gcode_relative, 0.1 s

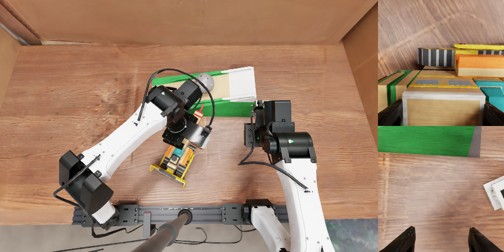R 258 -243 192, 42 1 -91, 3 -100 0, 42. L 252 -21 159, -10 -21 -97, -89 46 -1, 63. Camera 53 -33 850, 33 0 -95, -1 -100 0

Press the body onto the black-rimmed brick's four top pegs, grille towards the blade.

T1 G91 G1 X0.0 Y0.0 Z0.0 A0.0 B0.0 C0.0 S41.7
T2 G91 G1 X1.2 Y-0.2 Z-1.7 A0.5 B0.0 C-0.1 S21.3
